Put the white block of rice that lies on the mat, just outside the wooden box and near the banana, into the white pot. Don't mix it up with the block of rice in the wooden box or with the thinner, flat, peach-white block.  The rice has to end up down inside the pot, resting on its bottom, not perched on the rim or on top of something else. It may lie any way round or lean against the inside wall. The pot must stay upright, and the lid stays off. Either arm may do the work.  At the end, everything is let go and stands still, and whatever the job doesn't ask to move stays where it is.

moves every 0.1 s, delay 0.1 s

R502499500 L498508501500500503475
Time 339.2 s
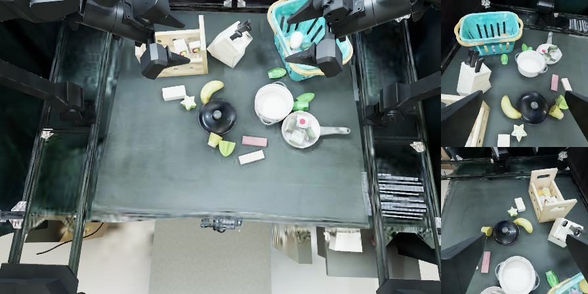C576 R530609333426567506509500600087 L478620337575565511516498401086

R504498500 L495515502500499506475
R509496499 L490532504501499512488
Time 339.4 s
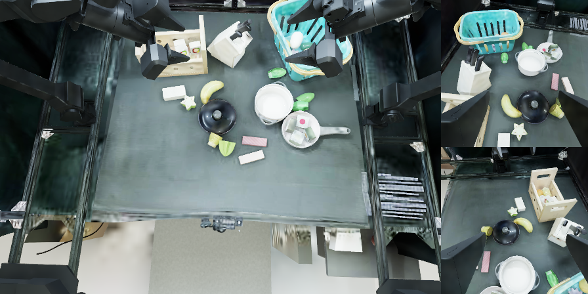C576 R531610333427568506509500600087 L477622337574567511516498401062

R512494498 L486545506501499516509
R515493498 L483554507500499520500
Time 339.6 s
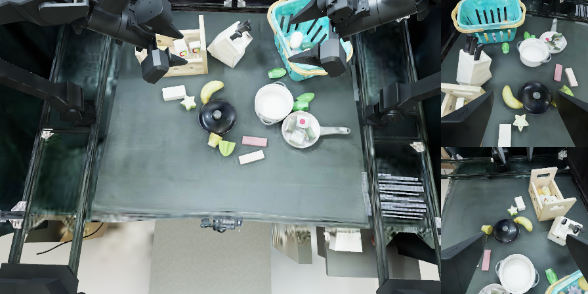C576 R533609333427568506509500600087 L475629338567573512517500401062

R517492498 L481555508500498520500
R518491497 L481556508501498520500
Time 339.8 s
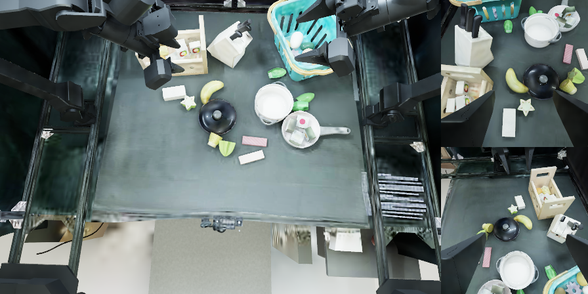C576 R536607333427568506509500600087 L471639339557582512518502402061

R519491498 L481556508501498521500
R518490497 L483555507501499521500
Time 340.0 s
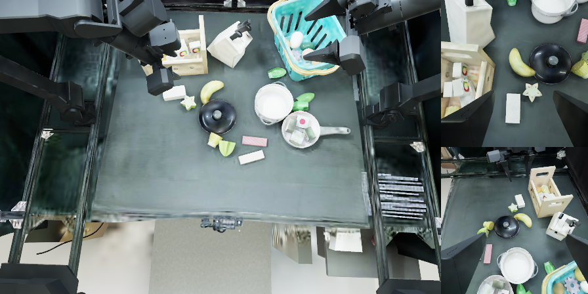C576 R539606332427568506509500600087 L467651340545589513519505402061

R518491498 L484555506501499520500
R517492498 L488548505501499517500
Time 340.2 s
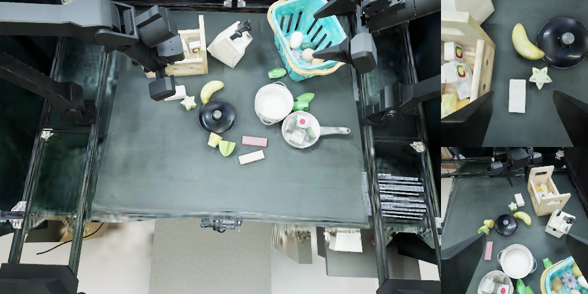C576 R543604332426567507509500600087 L463662342531594513519508402061

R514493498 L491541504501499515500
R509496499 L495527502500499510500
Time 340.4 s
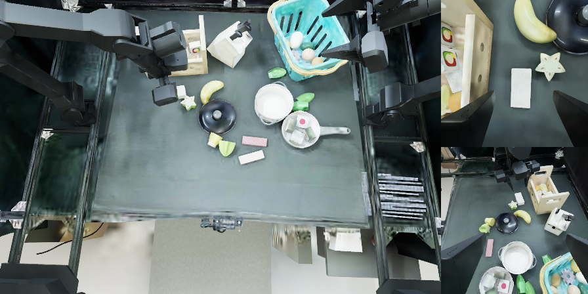C576 R546602332426567507509500600087 L460671342520597514518510402061

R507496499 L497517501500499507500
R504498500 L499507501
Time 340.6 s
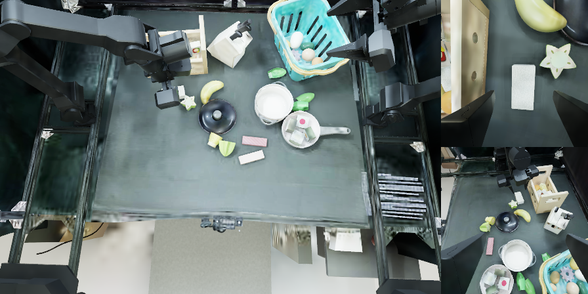C576 R548602331426567507509500600087 L459676343513598514518511402061

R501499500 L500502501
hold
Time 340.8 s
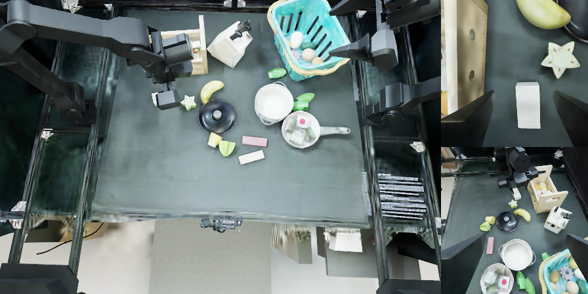C576 R549601331426567507509500600087 L459677343511598514518512402061

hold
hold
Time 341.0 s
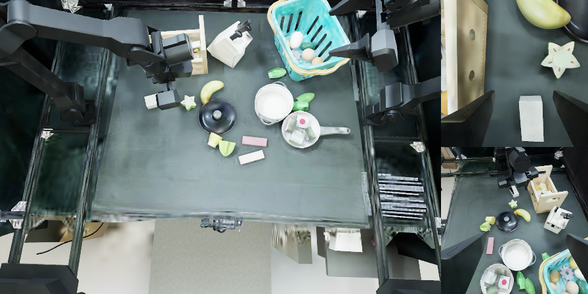C576 R549601331426567507509500600087 L459677343511598514518512402061

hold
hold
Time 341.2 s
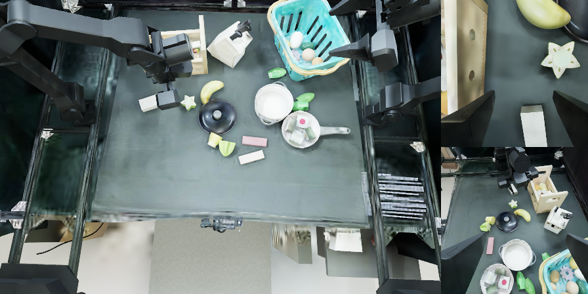C576 R549601331426567507509500600087 L459677343511598514518512402061

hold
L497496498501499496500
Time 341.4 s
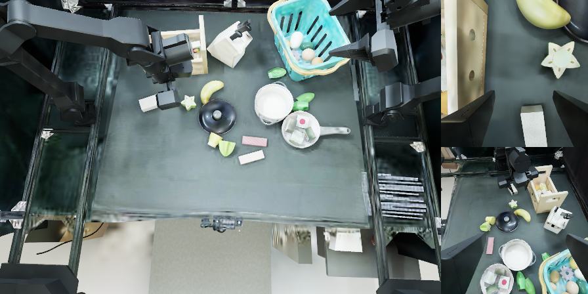C576 R549601331426567507509500600087 L459677343511598514518512402061

L493493496503498494500
L482488492504496487500
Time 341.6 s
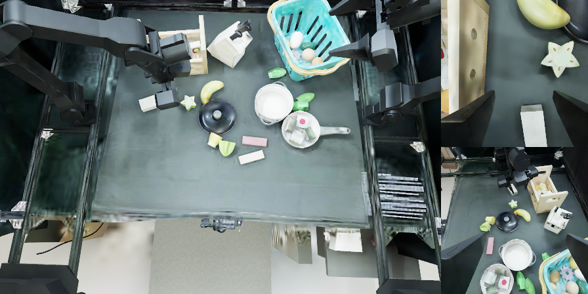C576 R549601331426567507509500600087 L458676342514598515519512403061

L473484488505495481500
L469490487503494476500
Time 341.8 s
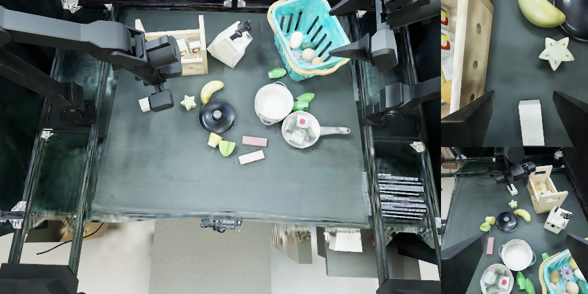C576 R549601331426567507509500600087 L454673340523595519523514404061

L469497488501494475500
L477507493499495477500
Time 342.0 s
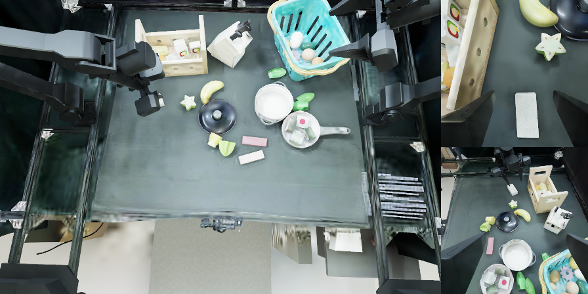C576 R549601331426567507509500600087 L448672338538590523529512405061

L485514497498497480500
L493514500498498487500
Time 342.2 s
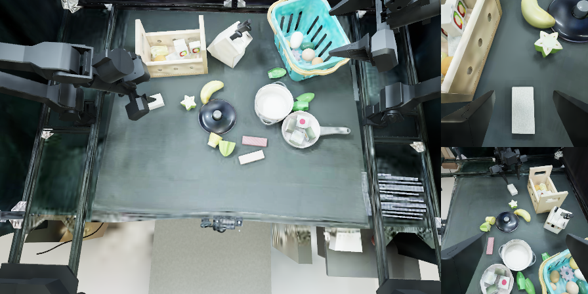C576 R549601331426567507509500600087 L445673336551583524534506406061

L497511500499499492500
L499505500500500496500
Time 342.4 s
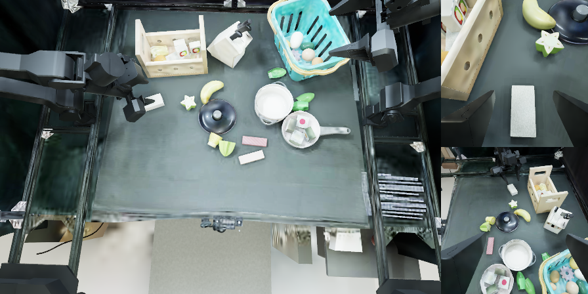C576 R549601331426567507509500600087 L444676336557579524535503406061

L499503500
hold
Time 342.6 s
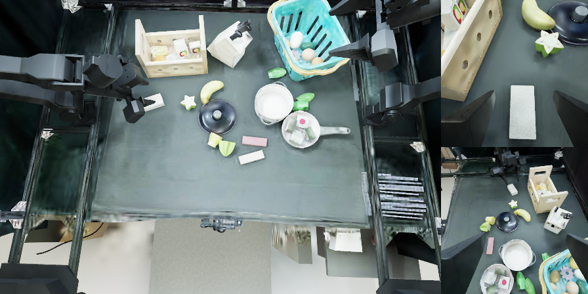C576 R549601331426567507509500600087 L444677336559577524535502406061

hold
hold
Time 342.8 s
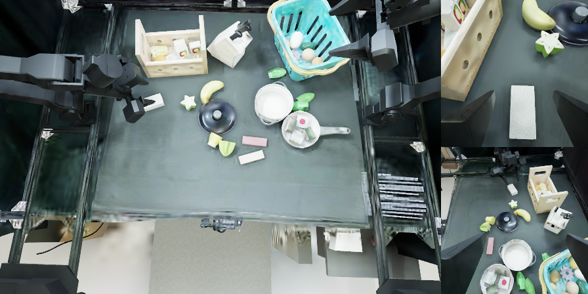C576 R549601331426567507509500600087 L444677336559577524535502406061

hold
L500505499
L499510499
L499518499499499500500
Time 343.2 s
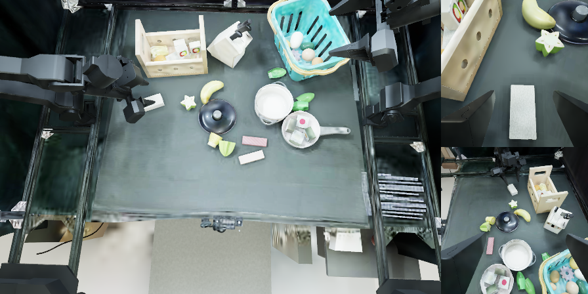C576 R549601331426567507509500600087 L443678336559577523535502406061

L499523499
L498523500
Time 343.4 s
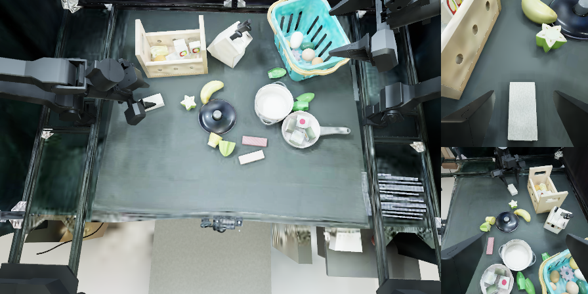C576 R549601331426567507509500600087 L443682336559577523535501406061

L498521500
L499518500
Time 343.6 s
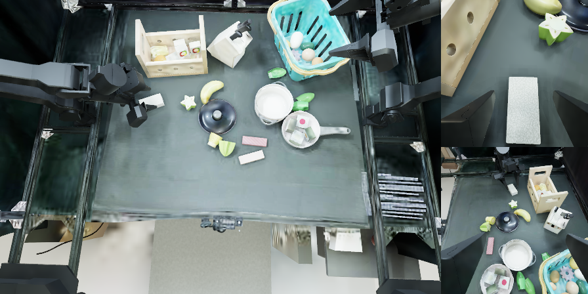C576 R549601331426567507509500600087 L443686336559577523536501407061

L499514499
L499509499
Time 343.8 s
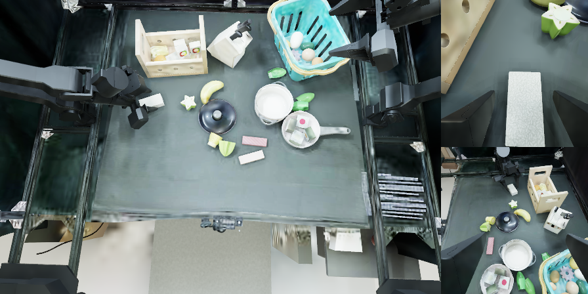C576 R549601331426567507509500600087 L443690336559577523535501407061

L499506499
L500503500499500500460
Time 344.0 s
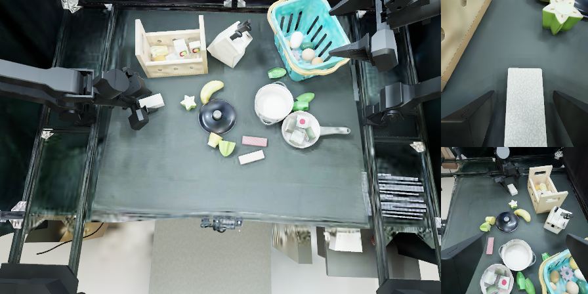C576 R549601331426567507509500600087 L442691335559577523535501406061

L500502500500500500460
L500501501500500500460
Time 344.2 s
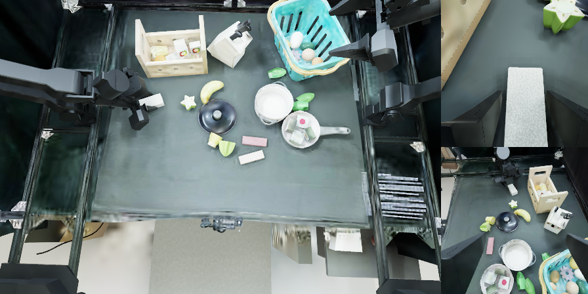C576 R549601331426567507509500600087 L442691336559577523536501407039

L500501500500500500469
L499501500500500500470
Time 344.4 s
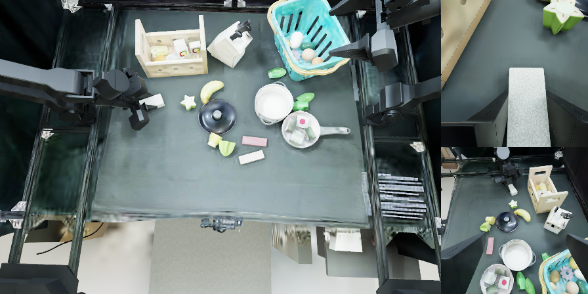C576 R549601331426567507509500600087 L443691336560577523536500407031

L499501499500500501470
hold
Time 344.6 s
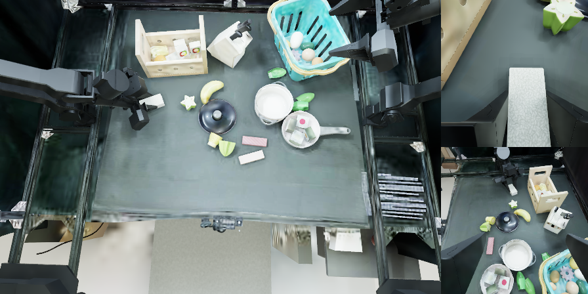C576 R549601331426567507509500600087 L443691336560577523536501407031

hold
hold
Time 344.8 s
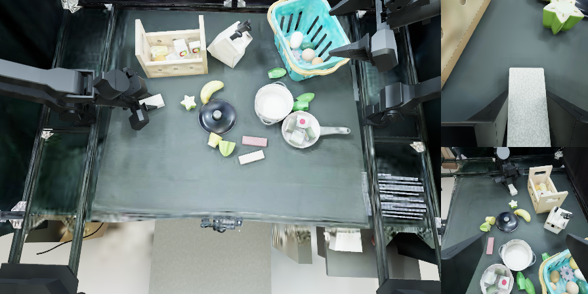C576 R549601331426567507509500600087 L443691336559577523536501407031

hold
L501491498
L501482497
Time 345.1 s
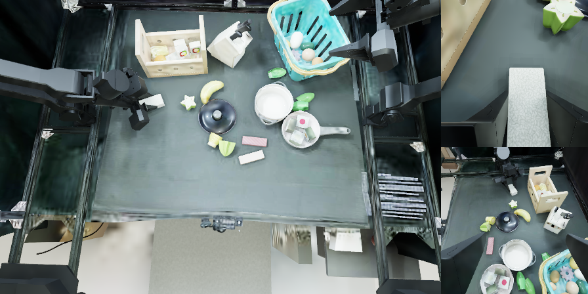C576 R549601331426567507509500600087 L443691335559577523536501407031

L516466493500501500490
L529456490501502500490
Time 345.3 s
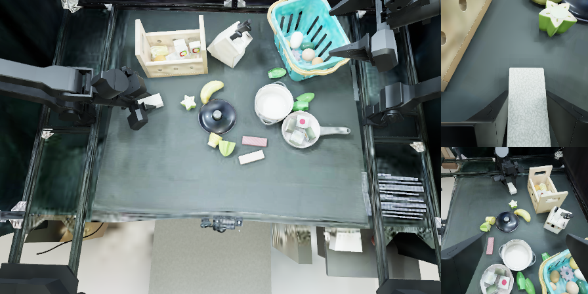C576 R549601331426567507509500600087 L443687334558578523535501406031

L546457488502504501490
L555466489502505502490
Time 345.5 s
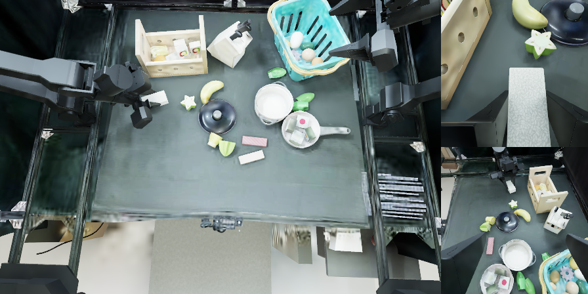C576 R549601331426567507509500600087 L450678332558578522533502406031

L561475491501506503490
L563480492501508503490
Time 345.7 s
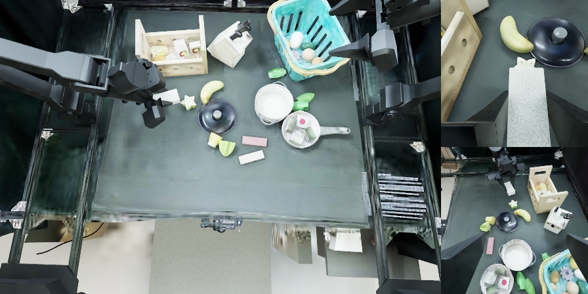C576 R549601331426567507509500600087 L461673331557579521530504405031

L565485494501509504490
L566488495501509504490
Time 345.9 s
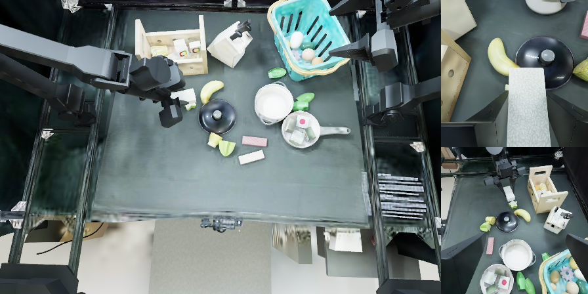C576 R549601331426567507509500600087 L474669329556581518525504403031

L566492496500509504490
L566495497500509504490
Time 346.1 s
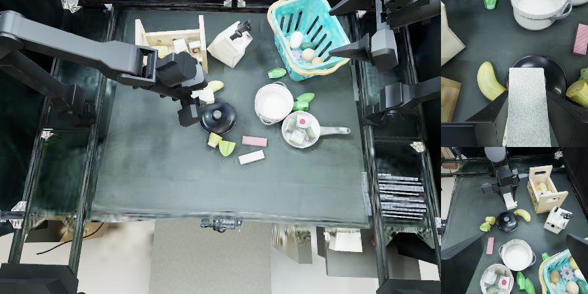C576 R549601331426567507509500600087 L487668329555582515518505402031

L566498499499508504490
L567500501499508503490
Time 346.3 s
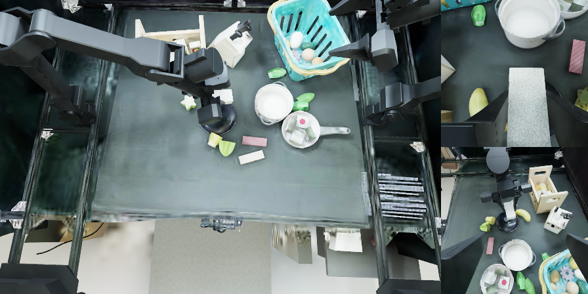C576 R549601331426567507509500600087 L500667329553584511512505401031

L566503502499507503490
L566504504499507503490
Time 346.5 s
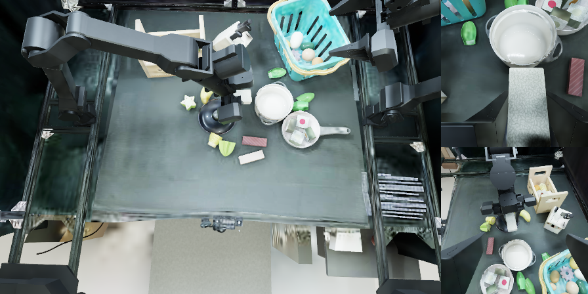C576 R549601331426567507509500600087 L514668329551586507507504400031

L556505505499505502490
L548506506
